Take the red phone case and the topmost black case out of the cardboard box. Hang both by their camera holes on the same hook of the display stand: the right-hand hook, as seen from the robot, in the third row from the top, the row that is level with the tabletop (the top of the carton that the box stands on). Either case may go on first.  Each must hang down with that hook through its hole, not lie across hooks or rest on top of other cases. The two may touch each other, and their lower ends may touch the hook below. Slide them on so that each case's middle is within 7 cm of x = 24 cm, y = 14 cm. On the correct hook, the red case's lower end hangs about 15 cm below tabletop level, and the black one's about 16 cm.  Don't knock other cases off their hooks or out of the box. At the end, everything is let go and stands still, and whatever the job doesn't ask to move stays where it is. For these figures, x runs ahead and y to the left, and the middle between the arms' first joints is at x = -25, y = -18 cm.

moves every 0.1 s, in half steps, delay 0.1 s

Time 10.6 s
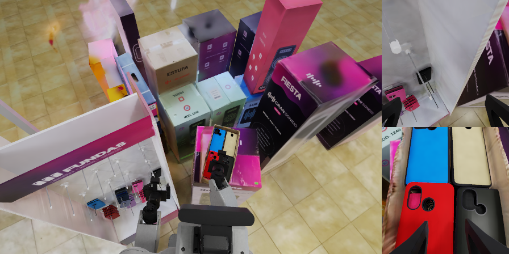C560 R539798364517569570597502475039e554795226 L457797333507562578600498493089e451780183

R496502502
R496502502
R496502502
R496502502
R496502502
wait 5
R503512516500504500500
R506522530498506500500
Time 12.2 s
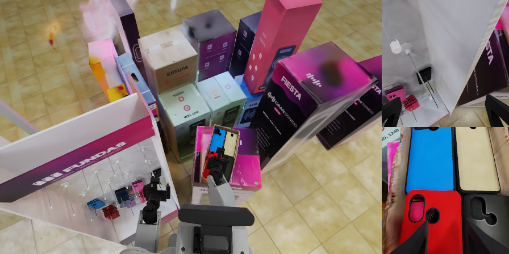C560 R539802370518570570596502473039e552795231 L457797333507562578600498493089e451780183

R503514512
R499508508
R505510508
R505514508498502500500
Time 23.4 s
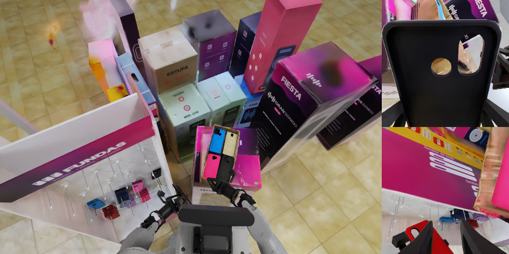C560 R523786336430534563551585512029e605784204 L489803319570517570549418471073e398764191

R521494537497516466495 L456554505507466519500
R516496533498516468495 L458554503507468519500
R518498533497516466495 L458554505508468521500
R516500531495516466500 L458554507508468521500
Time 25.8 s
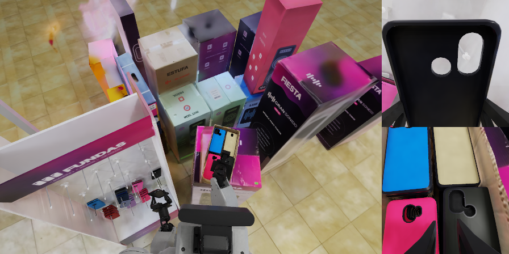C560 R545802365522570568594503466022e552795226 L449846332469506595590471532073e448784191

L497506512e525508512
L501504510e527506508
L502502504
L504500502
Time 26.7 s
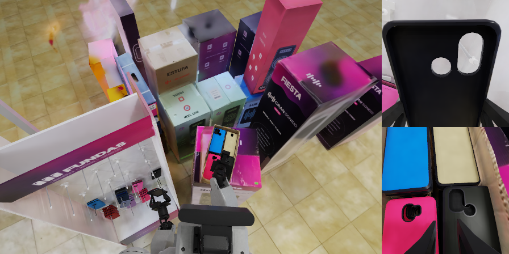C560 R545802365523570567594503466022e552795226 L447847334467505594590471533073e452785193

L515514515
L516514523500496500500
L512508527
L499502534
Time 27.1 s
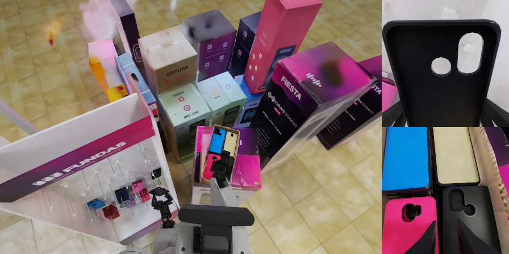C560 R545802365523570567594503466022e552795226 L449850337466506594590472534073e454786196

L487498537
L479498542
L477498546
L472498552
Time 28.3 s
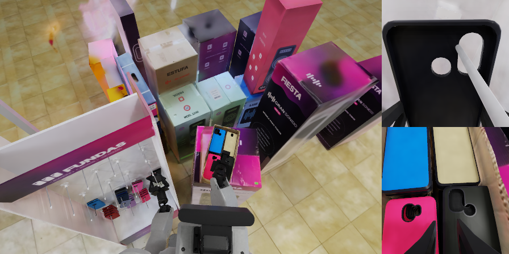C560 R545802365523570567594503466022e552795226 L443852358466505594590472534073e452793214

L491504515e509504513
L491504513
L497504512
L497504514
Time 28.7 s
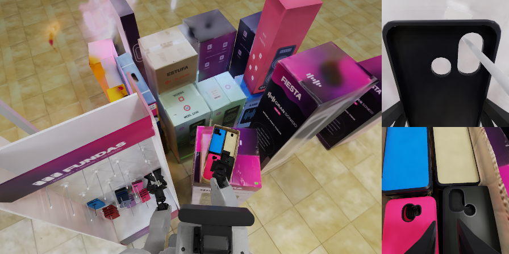C560 R545802365523570567594503466022e552795226 L439853360465505594590472535073e452793217

L495502512
L494502506
L498500504
L498500500
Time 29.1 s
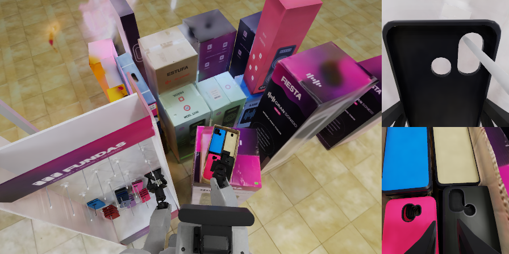C560 R545802365523570567594503466022e552795226 L439853362466505594590472534073e452794218

hold
hold
hold
R507510514 L498500500500500500517
R512518527496500502500 L498500500500500500517
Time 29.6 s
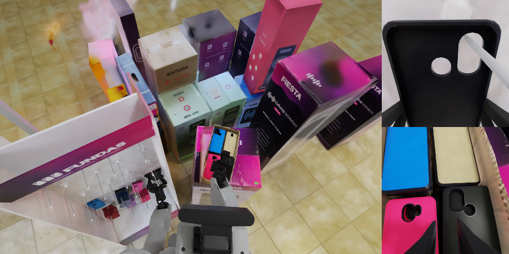C560 R545803365523571567594502466022e551795227 L439853362466505594590472534075e452794218

R515524535e488500531 L498500500500500500512
R519516539496502502500e489498535
R508518531 L508500479
R502520530 L519500458
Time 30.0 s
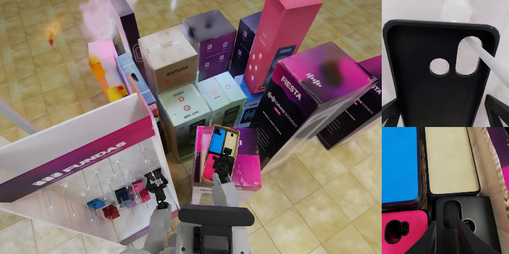C560 R549808370523573564594501465022e551795231 L439853362466505594590472534088e452793218

R506520524498500502500 L529502436
R505520520 L536510419
R505512514 L531510432
R503506510 L527506438
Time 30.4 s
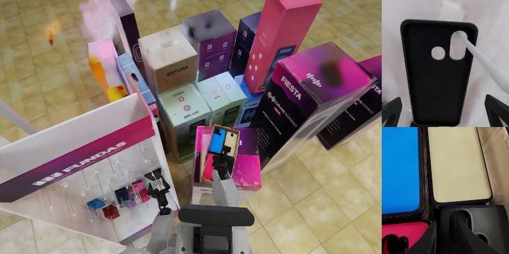C560 R549812374522574563594501465022e551795235 L444853352466505594590472534088e454792210

R502504506 L524500444
R500504504 L522496450
R500504502 L515500463
R500504502 L515506465
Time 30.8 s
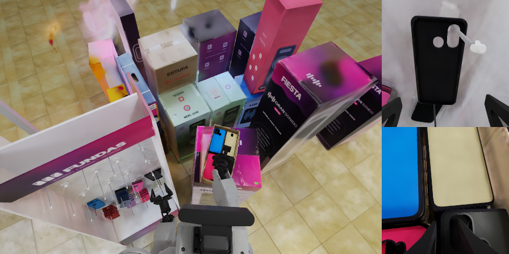C560 R549812375522574563594501465022e551795235 L448853343466505594590472534088e456789202

L514502471
L514500475
L512500477
L508500479
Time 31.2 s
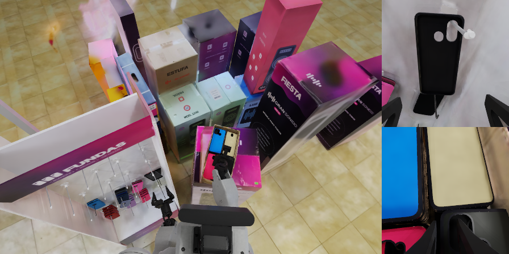C560 R549812375522574563594501465022e552795235 L450853338466505594590472534088e457788199

L507500481
R498502500500498502491 L509500483
R500502500500500500491 L511500483
R502500500498500498488 L509500483
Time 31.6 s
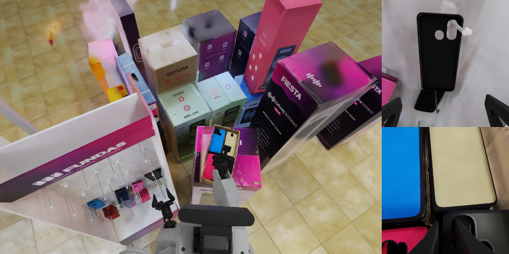C560 R548813375521574564594503466015e552795235 L451853336466505594590472534088e457787197

R502496500500500498491 L505502490e491498493
R502496502500500500494 L502502494e490498497
R500494502502500500495
R500494500502500500495
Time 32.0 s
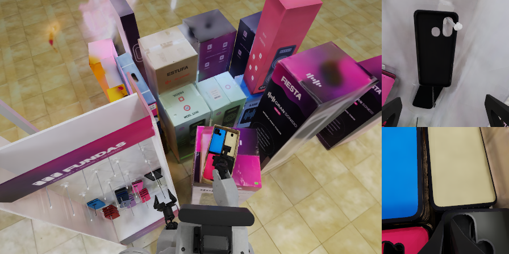C560 R549813375522574563594502466007e552795236 L454853334466505594590472534088e457787196

R500494500
R502496500
R500494502
R500494502
R500494502
R500496500
R500496500
R502496500
R502496500
R500496500
hold
R500484500 L510488495498508494500
R502470498 L518474493495516488500
R500444496504502500495 L519464487493520486500
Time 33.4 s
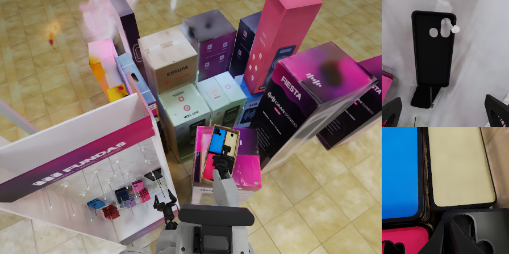C560 R549813375521574563594502466007e552795236 L454851334469507595590470531088e455786194

R498426496510502497495 L521466484493520486500
R494424496510500497495 L523470486493520486500
R491420489512498499495 L525462486493524484500
R487412483512498501495e479498490 L529454486493528481500
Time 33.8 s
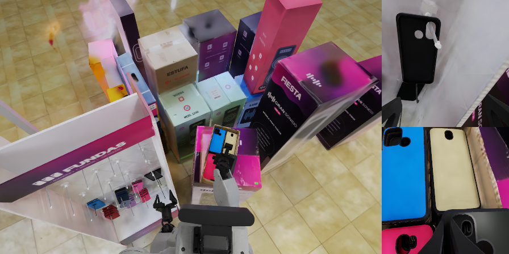C560 R549800374522571567594503466007e551794235 L458845332484514598590462520088e446782187

R476424474511492515495e505502484 L531448484493530481500
R467452466506486530495 L531452482491530481500
R467468460503482534495 L533450482491530481500
R475470458502482530495 L533448482492530479500e443472482
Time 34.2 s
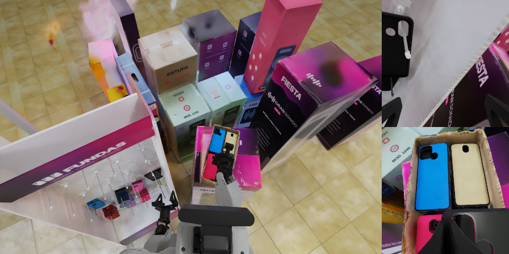C560 R542786369506568573595519474007e552795233 L464835329506520598586449505088e434776182

R475468458504484530495 L533450482492530479500
R473466458504484532495 L533452482491530481500
R467472456502482532495e538500467 L531450484491530481500
R467472456502482532495e548500470 L531448486493530481500
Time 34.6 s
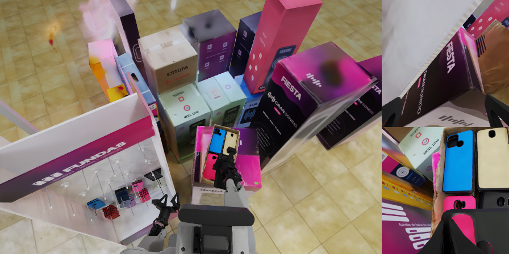C560 R535780361481565574590542487007e559795227 L473826325531523592576436491088e423771180

R473474458504484530495 L533448486493530481500
R473476458504484532495 L533450484493530481500
R467482456503484534495e557494464 L531448484493530481500
R467486456502484532495e576492466 L531448484493530481500
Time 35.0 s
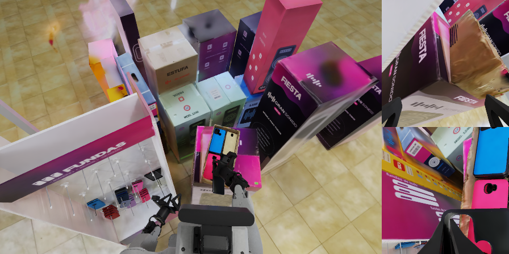C560 R528774353457555572579562499007e566795220 L479815323552522582563425480088e412768183

R473488458502482530494 L533448484490530479500
R473490458502482530495 L533450486490530479500
R469494458503484534495e570486467 L533448486493530481500
R467496458503482534495e588482471 L533444489495530480500
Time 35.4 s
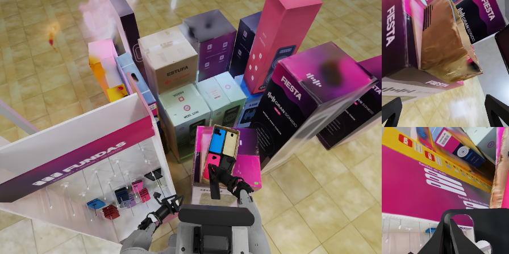C560 R521770346437541566561578510007e577793214 L485806318571518568545415474088e403765187

R469498456502480532495e594478475 L531442492495530480500
R473502458502482530495 L531444492495530480500
R473504460500484530495 L533444489492530479500
R465504457498482532495e551482480 L531446490492530479500
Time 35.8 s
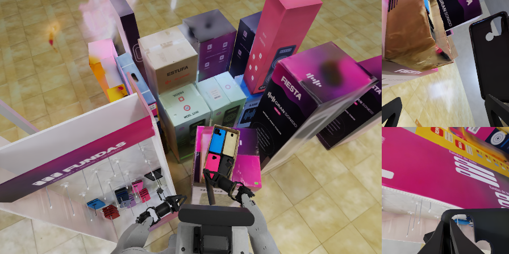C560 R514767338421521558539590521007e591790209 L491796316585509551527408472088e397764194

R478506472499490520495e562482499 L520464497497518488500
R488506479501490514495e558482504 L518470497499516490500
R491498485503492516495 L519470493497516488500
R483496483501492518495 L521470490495518488500
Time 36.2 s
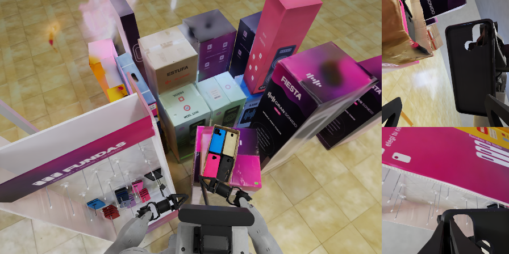C560 R509767331414507550521595524007e599787207 L495788314592501539513405472088e394765200

R483500485499494512495e522492504 L512476499497512492500
R487502487499494510495e531492508 L510478499497510492500
R493502488501494508495 L510482499498508494500
R498500496503496508495 L512484497498508494500
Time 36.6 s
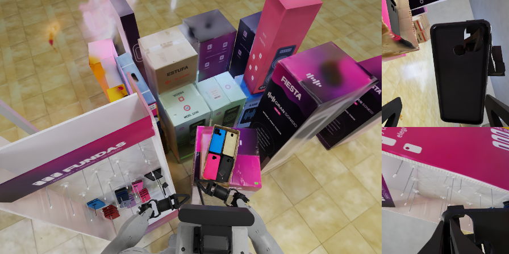C560 R505767327411498545510596525007e602786207 L498784313595497531505404473088e392766204

R492498495501496508495 L510484497500508494500e482496527
R492500495500498506495e515496507 L508486497500508494500e478494530
R491498493501498508495e519494509 L506488500500508496500
R493498492500496506495 L506486502500506496500
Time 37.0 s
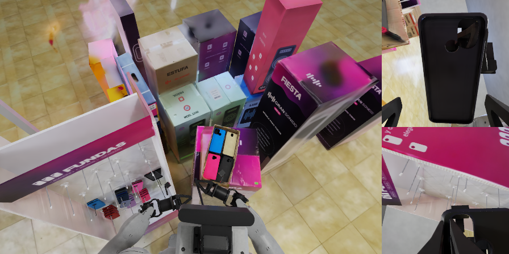C560 R504766326410492543504596526007e603786207 L500781311597493525500403475088e390766207

L504490502
L502494502e491496513
Le491496511
hold
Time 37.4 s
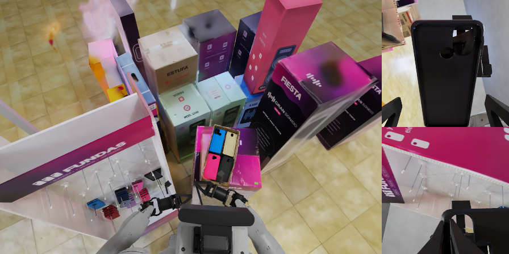C560 R504766325410491542502596526007e605785208 L501780312597492524498403475088e389766209

hold
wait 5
L518496505500502500500
L533492508
L531488510502502498500
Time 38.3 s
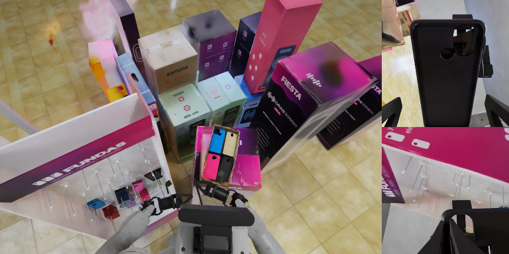C560 R504766325410491542502596526007e605785208 L502780312597492523499403475088e389766211

L525488510e506512522
L523494506e502508522
L519496507
L512498505
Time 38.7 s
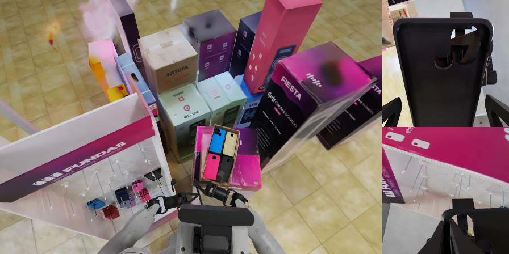C560 R504766325410491542502596526007e605785208 L508778313597491522497403475088e391769214

L510498505
L512498505
L514498505e503506514
L516498505e501506516
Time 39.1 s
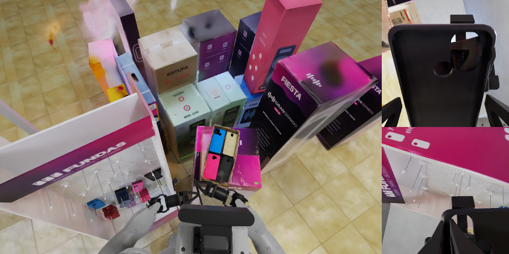C560 R504766325410491542502597526007e605785208 L510778314597491522497403474088e392770216

L510498503
L502498504502500502495
L500500502502500502495
L498502500502500502490
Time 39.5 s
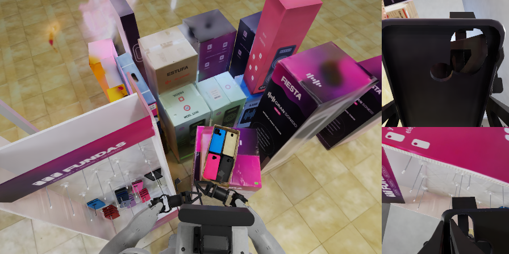C560 R504766325410491542502597526007e605785208 L513778314597491522496403474086e393771217

L498502500500500500490
L498502500500500500490
L500500500500500500490
L500500498500500500490
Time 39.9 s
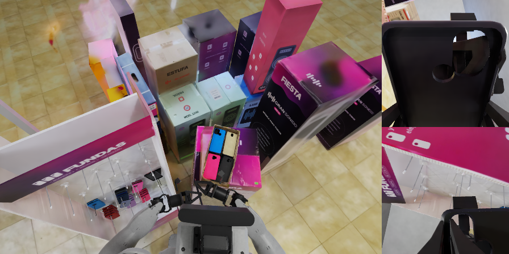C560 R504766325410490542502597526007e605785208 L513778314597491522497403474074e393771217

L500502500500500500495
L498502500500500502495
L498500500500500500495
L500500498500502500505
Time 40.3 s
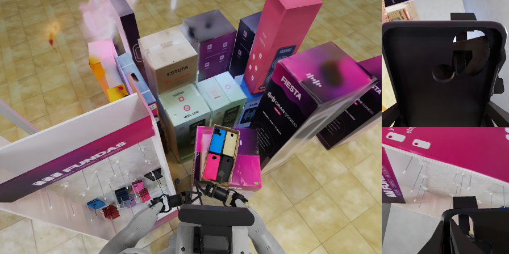C560 R504766325410490542502597526007e605785208 L513778314597491522497403474073e393771217

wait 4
R500502498500500500514
R500502498500500500512
R500500500500500500510
hold
hold
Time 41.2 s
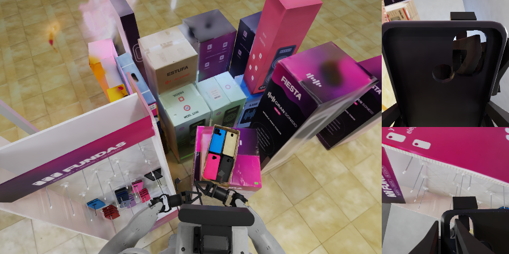C560 R504766325410490542502597526017e605785208 L512778314597491521497403474073e392771217

hold
R508500499 L498502500
R516500499 L494502498
R538500499 L484514501502492506500
R558500500 L474528504505482512500
R562504497 L466544505505474520500
R554506492e560468494 L464552499506472522500
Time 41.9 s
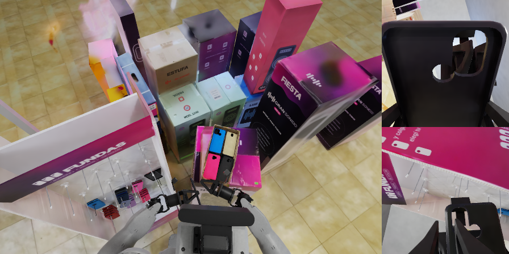C560 R512766327410490543502596527017e610783207 L508781317595496530505404471074e391769215

R535502491e550472498 L462552499507472519500
R526502496 L460554499507472519500
R512500497 L458552503506470522500
R502498498 L458550503506468522500
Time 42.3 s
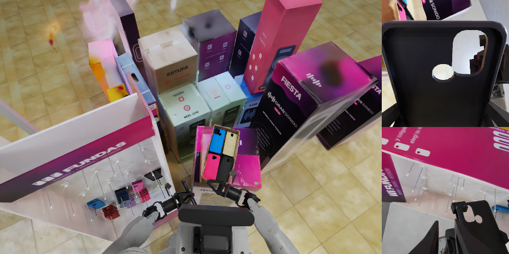C560 R519767326410491542503597526017e618778207 L500791318587507548525409468074e391765205

L462548501507470519500
Re517492507 L462550501507470519500
Re519490509 L460552505507470519500e536500447
L456552505507468519500e538502449
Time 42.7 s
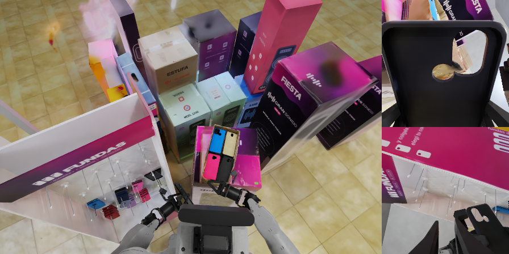C560 R519767326410491542503597526017e619778207 L492800320574516566545416469074e394763196

R502496500 L458554503505468520500
R502494500 L458552503505468520500
R500496500 L458552505507468519500
L460550505507468519500
